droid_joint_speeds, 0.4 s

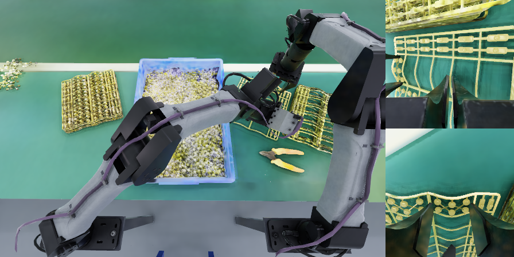R joints -2 142 123 -61 3 24, 490 -309 20, 18 -7 -98, -44 -90 -2, 52. L joints -54 151 124 -18 22 65, 363 -251 20, 9 -75 -65, -75 38 -54, 4. Camera 56 0 553, 43 1 -90, 1 -100 -1

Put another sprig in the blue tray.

[0.00, -0.05, 0.18, -0.22, 0.00, 0.01, 0.59, 0.00, 0.00, 0.00, 0.00, 0.00, 0.00, 1.00]
